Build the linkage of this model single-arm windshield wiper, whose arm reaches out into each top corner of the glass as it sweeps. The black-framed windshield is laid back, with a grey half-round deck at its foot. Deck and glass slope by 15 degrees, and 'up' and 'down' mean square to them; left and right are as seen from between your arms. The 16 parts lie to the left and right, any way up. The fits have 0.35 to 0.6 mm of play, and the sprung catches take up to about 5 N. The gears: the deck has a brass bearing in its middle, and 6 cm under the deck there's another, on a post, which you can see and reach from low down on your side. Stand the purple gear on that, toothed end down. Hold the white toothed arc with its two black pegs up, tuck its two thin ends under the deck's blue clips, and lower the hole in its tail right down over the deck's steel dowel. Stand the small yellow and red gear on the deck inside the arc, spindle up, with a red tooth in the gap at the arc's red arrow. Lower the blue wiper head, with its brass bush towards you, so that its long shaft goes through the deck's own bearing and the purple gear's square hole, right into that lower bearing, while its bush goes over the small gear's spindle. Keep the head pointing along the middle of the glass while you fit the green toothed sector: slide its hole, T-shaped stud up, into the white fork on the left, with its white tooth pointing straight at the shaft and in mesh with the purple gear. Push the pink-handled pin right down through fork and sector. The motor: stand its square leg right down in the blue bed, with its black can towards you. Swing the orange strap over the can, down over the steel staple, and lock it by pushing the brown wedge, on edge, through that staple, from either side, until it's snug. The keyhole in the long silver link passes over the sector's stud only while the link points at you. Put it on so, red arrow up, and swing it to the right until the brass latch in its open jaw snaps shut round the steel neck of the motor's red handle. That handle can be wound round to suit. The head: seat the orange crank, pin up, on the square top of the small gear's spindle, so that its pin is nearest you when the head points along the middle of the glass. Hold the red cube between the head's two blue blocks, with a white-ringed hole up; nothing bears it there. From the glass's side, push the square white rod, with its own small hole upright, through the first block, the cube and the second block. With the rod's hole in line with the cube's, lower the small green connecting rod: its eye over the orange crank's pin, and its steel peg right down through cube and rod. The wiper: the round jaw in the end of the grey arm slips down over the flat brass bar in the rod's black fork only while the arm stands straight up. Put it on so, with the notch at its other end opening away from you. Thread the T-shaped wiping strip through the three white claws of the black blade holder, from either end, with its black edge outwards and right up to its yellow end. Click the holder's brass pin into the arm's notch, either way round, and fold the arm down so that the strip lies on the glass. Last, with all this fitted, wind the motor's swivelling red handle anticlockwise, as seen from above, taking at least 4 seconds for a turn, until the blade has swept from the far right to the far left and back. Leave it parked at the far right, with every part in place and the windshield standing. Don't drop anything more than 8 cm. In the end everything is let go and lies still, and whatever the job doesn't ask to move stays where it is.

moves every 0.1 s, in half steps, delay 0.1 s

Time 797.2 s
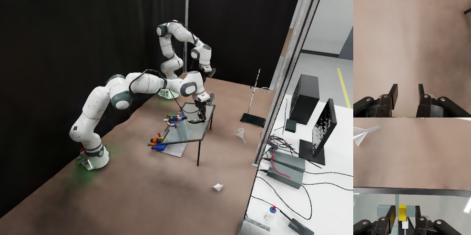C536 R550714531524596489469496405034e423636494 L557712649496600503455501411036e480609731

R509510507
R509510507
R510508505
R508506505
R508502503
R506498503
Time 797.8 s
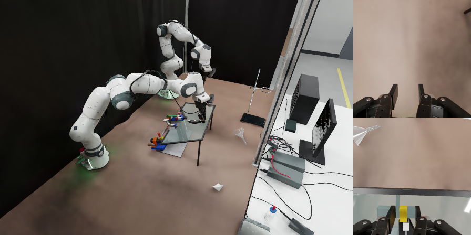C536 R550716531524597489469497405034e423636494 L557712649496600503455501411036e480609731

R504496502
R502496502
hold
hold
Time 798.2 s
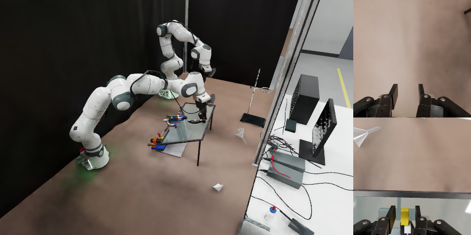C536 R551715532524596489468498405034e424637494 L557712649496600503455501411036e480609731

R496500500
R496502500
R496502500
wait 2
R498500498498500500466
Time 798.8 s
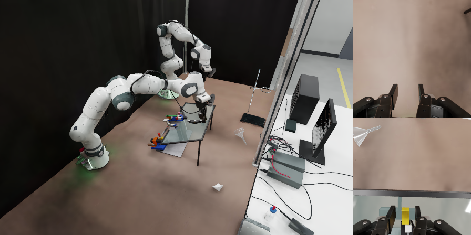C536 R551715532524597489469497405034e424637494 L557712649496600503455501411036e480609731

R500498498498500500466
R500500500500500500467
R500500500500500500482
R500500500500500500489
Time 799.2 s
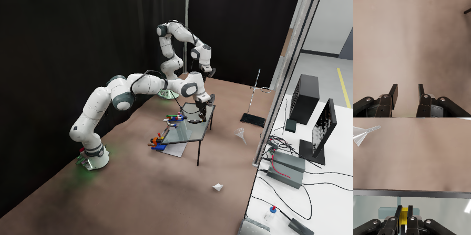C536 R551715532524597489469497405012e424637494 L557712649496600503455501411036e480609731

R500500500500500500489
R500500500500500500489
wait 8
R494480501 L478494482507512495510
R489460505 L457486462513524491510
R488456505 L454486460515526489510
R482444504500502500490 L446480451519532488500
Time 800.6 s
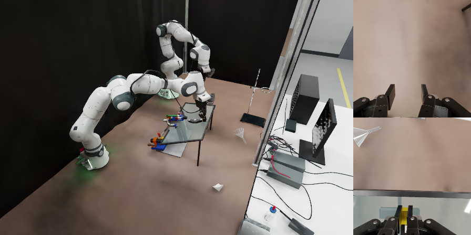C536 R551714532524596489468497405012e424637494 L553711646498600505450503413046e480609731

R476434504502504500490 L445476447521534486500
R476442502 L458478454519526488500
R472450497508516505490 L455478446521528486500
R469460493513530507490 L453480441524530484500
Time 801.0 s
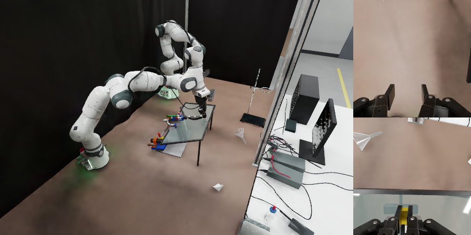C536 R550706532525596488467496406012e422635495 L544708640506599513437513424046e479609730

R472472493513530507490 L463486446519524486500
R477478490516534505490 L456488438521526486500
R477480484518538506490 L452490431524530484500
R477482484516532505490 L460494438521524488500
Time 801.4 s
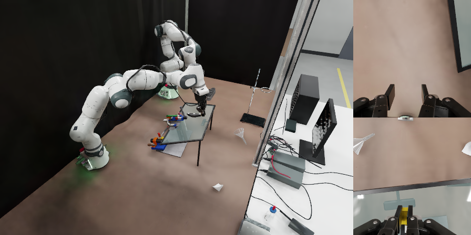C536 R548702531521597489453500412012e421634495 L537705634516597519427524436046e478609729

R476482482515534507490 L452494431519526486500
R472480479517538508490 L448492427522528484500
R473482483516532505490 L458494436517524486500
R472482481516534505490 L450490431518526484500
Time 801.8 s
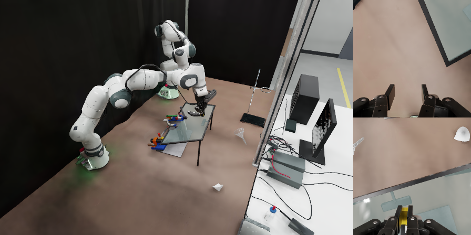C536 R546701528517598491439504421012e421634494 L529703628527593523421535450046e479609724

R468484479518538506490 L446490427520530482500
R470486481516534505490 L454492435518524484500
R466486479516536505490 L444492429518526484500
R460488478517538508490 L441492424518528482500
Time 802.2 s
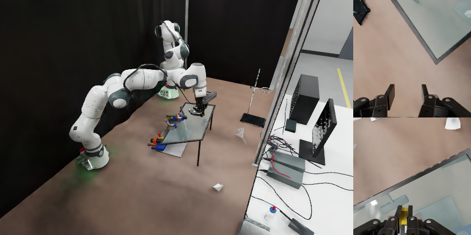C536 R545699526514599495426507433012e420633493 L521700621539589525418546465046e480608720

R460490480515534507490 L450494431514524483500
R454490478515536507490 L445494425514526483500
R450490477515538507490 L441492422514528481500
R451492481514534505490 L448494431512524483500
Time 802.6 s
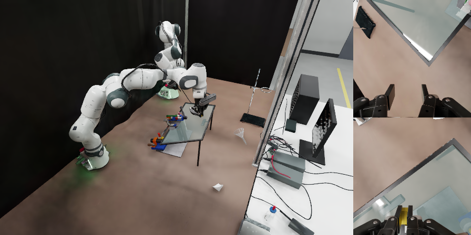C536 R542698523511599499416509447012e419632491 L513697614551583524419555481046e482609714

R448490479514536505490 L441494426512526481500
R444490479516540505490 L435494422512528479500
R450492481514534505490 L444498429512522483500
R446492479516536503490 L437498424510524481500
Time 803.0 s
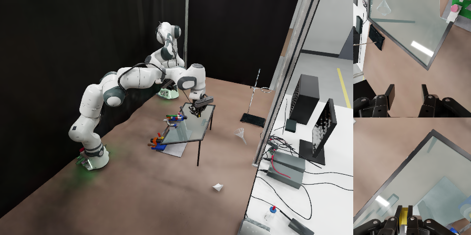C536 R537697521508600503407508463012e415629490 L506694607563575520424565497046e483609707

R442492481518540504490 L435498418510528479500
R447494483514536501490 L444502429508524483500
R442492481514538503490 L437502426508526481500
R435492482516542503490 L435498420508528479500
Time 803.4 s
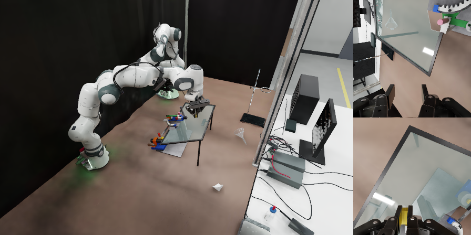C536 R532697519506600508402507480012e411625489 L498691599573567513432572510046e484611699

R443494487514536501490 L444500431508522483500
R435492484516538501490 L437500424508526483500
R429492483516542501490 L435500418508530479500
R437494484514536501490 L448502429508524483500
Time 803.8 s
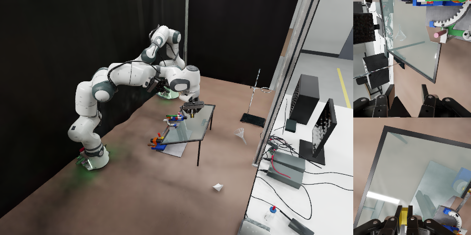C536 R526696518505599513400506497012e404621488 L490688592581558503443579520046e483613693

R427492483514540501490 L441502426510528481500
R419492487516544501490 L439500420510532477500
R433494488514538501490 L450504431508526483500
R423492487514540501490 L444504429506528480500
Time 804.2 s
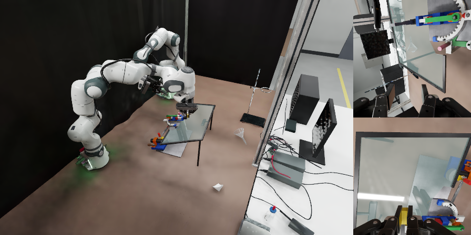C536 R519695517505598517401503515012e397617489 L483686583587548491456585529046e481616687

R415492488516546501490 L443502420506532476500
R400492491520552502490 L442498410505538470500
R388492490520556502490 L438500408505540468500
R381492489518556502490 L444504408503540468500
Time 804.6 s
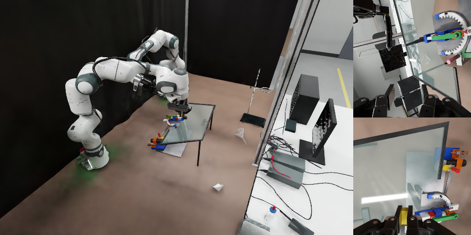C536 R509694518506597523406497534012e386613490 L477682574590536476474590536046e480618683

R378492491516556501490 L452508409501538470500
R402494491512544499490 L467514427502530478500
R404494491512544497490 L476518430500530478500
R402496495514546497490 L481514428500532476500e507516472
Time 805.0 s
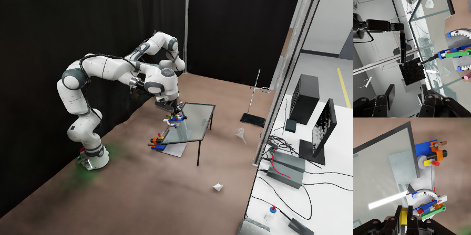C536 R495693519508596528416492553012e371610494 L471680563589523459493593537046e478620679

R412498494514542497490 L482514436500528478500
R410498494514540497490 L492520435500526482500
R414496494514540497490 L500524436501524486500
R422496495514538497490 L506524436501522488500
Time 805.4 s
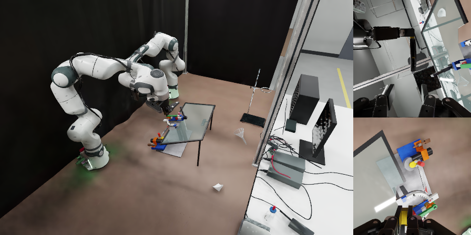C536 R483693521511595531426487566012e358609497 L470678556584512448508593535046e479621678

R432496494512534497490 L509524443501518488500
R453496492509524495490 L511524451503512492500
R471496491507518495490 L510526459505508494500
R483496492507514495490 L509528463504506498500
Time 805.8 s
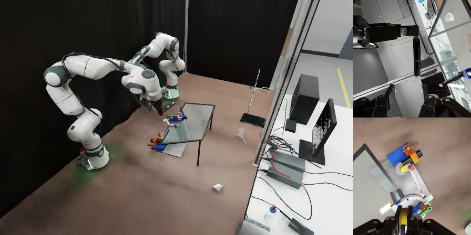C536 R475693521513594532434484574012e348611500 L473678550581507442515593533046e481621677

R491498493509512495490 L507528465504506498500
R492498495509510495490 L507528465504506498500
R495498493509510495490 L505528464504506498500
R493498493505508494490 L505528466
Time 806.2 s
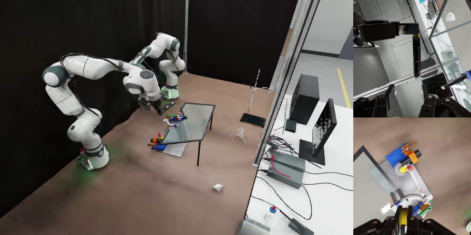C536 R474693521514593533436483575012e346611500 L475678548581506442516593533046e482621677

R492496495503504494490 L503528466
R494496499 L499528470
R496498502 L496528474
L492528475
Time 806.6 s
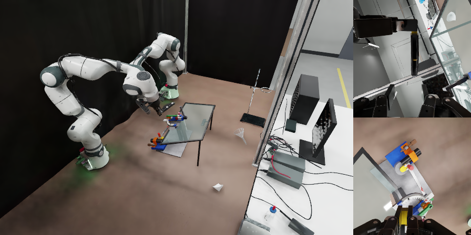C536 R473692520518593534438484577012e343612501 L477678546581506441517593533046e482621677

L490528475
R504502500 L490528475
R506502501 L490528475
R506502501 L494524479
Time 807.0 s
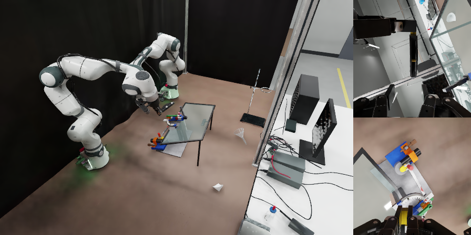C536 R473692520518592533438484577012e342612501 L477679546580506440517593533046e482621676

R504502500 L495516484
R504502500 L497506488
R504502500 L497498494
R504502502 L498494498
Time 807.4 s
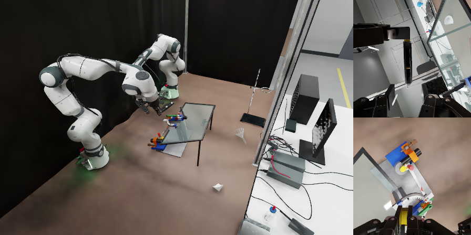C536 R473692520518592534438484577012e342612501 L477682543580507440518592534046e483623674

R504502502 L498494502
R504500502 L498496504
R504498500 L497498506
R504498500 L497498506
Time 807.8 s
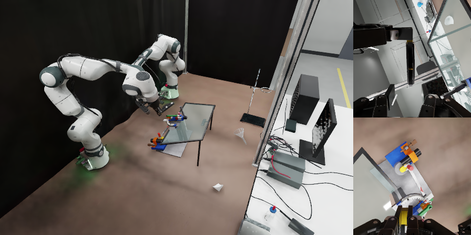C536 R473693520518593534438484577012e342612501 L476682543580507440517592534046e483623673

R504496500 L500498504
R504496500 L502498504
R502496500 L504498504
L504498504
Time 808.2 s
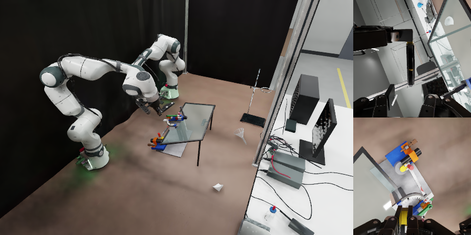C536 R473692520518592534438484576012e343612501 L476682543579507440517592534046e482623673

L504498504
L502498504
L502498504
L502498504
L517500492
L532500477
L528500478
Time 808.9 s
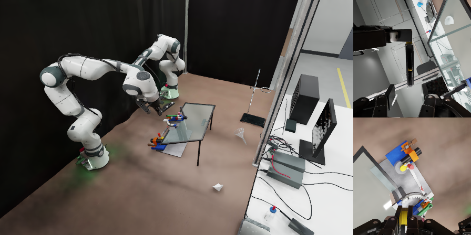C536 R473692520518592534438484576012e343612501 L477682543580507440517592534046e483623673

L531500469498500500500
L527500464
L523502464
L521506464
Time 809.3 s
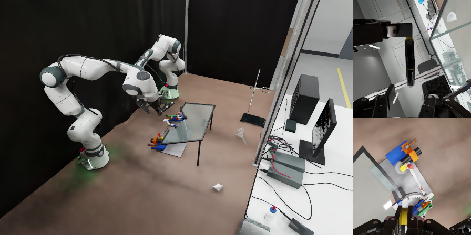C536 R473692520518592534438484576012e343612501 L482681540580505441518592534046e483624673

L519510466
L513512471
L511514471
L509514469
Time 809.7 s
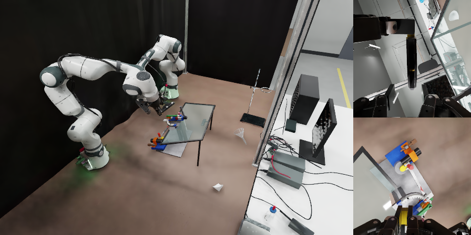C536 R473692520518592534437484576012e343612501 L485681539580505441518593533046e484624673

L509514469
L511514469
L513514467
L513514469
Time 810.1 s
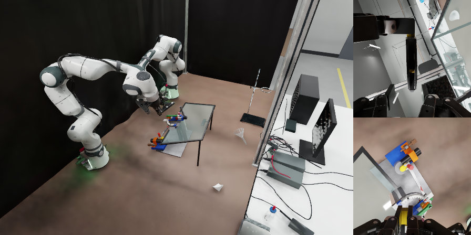C536 R473692520517592534437484576012e343612501 L487681537580505441519593533046e485624672

L509514473
L504512476
L500512478
L498512478
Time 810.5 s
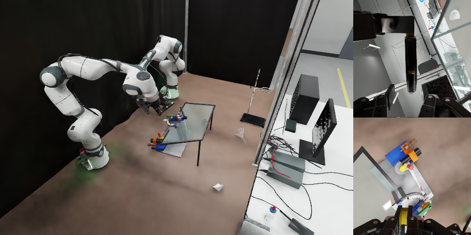C536 R473692520517592534437484576012e343612501 L488681536580505441518593533046e485624672

L500512482
L499510486
L499506492
hold
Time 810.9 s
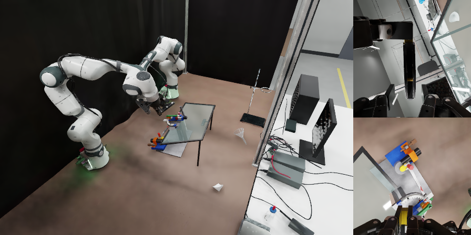C536 R473692520517592534437484576012e343612501 L488683534580506440518593533046e486626670

L496496502
L498496504
L499496506
L501496506
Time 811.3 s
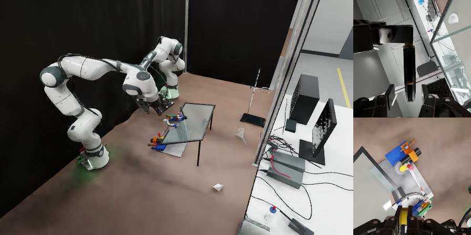C536 R473692520517592534437484576012e343612501 L488683533580507440517593533046e486626669

L503498506
L503498506
L503498506
L503498506
L501498506
L501498506
L501498506
L501498506
L501498506
L500496504
L500496504
L500494502
L500496502
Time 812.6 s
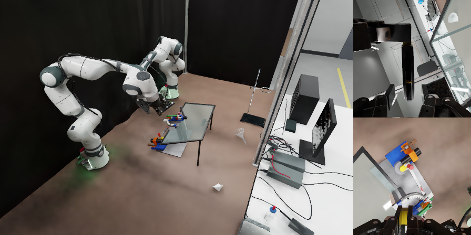C536 R473692520518592534438484576012e343612501 L488683533580507440518592534046e486626669

hold
hold
hold
hold
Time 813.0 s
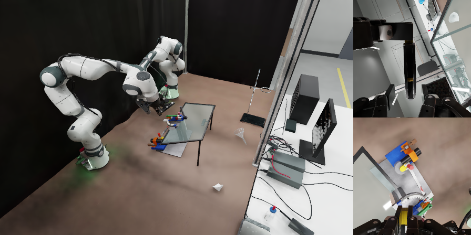C536 R473692520517592534438484576012e343612501 L488683534580506440518592534046e486626670

hold
L502504498
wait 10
L498502498500500502460
L498502498500500502460
L498502498500500500460
L498500498500500500470
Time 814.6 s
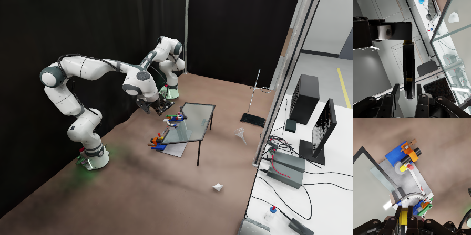C536 R473692520517592534438484576012e343612501 L488683534580506440518593533023e486626670

L498500498500500500484
L500500498500500500484
L500500498500500500484
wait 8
R500500500500500500523
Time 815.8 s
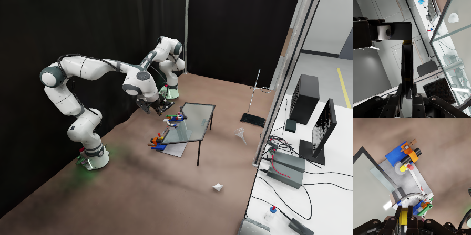C536 R473692520517592534438484576012e343612501 L488683534580506440518593533016e486626670

R500500500500500500523
R500500502500500500523
R500500500500500500513
hold
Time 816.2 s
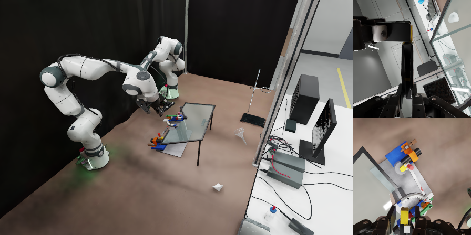C536 R473692520517592534438484576034e343612501 L489683534580506440518593533016e486626670

L496500500
L496500500
L496500500
hold
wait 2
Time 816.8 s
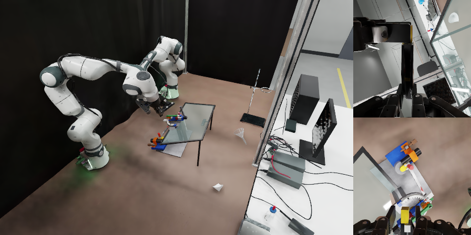C536 R473692520517592534438484576034e343612501 L488683534580506440518593533016e486626670

hold
R496492496
R493482491
R488464483
R482450474
R479438468
R477432464
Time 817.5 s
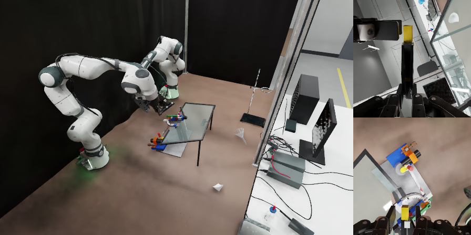C536 R471688518517593533437484576034e341613501 L488683534580506440518593533016e486626670

R484450474
R491472485
R499490494
hold
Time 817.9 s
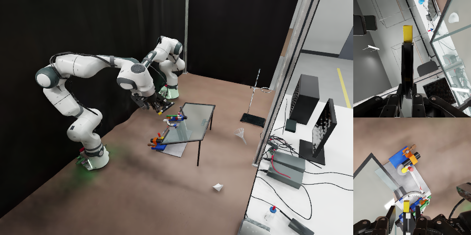C536 R469680514518593533438484577034e337614502 L488683534580506440518593533016e486626670

R502502496
R502502496
R502502498
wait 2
R502504502
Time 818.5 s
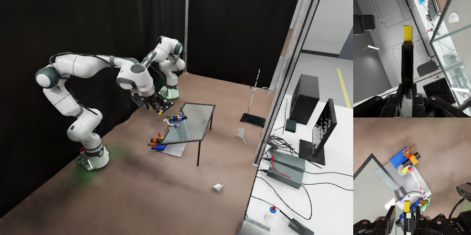C536 R469680514518593533438484577034e337614502 L488683534580506440518593533016e486626670

R502504502
R502504502
R502502502
R502502502
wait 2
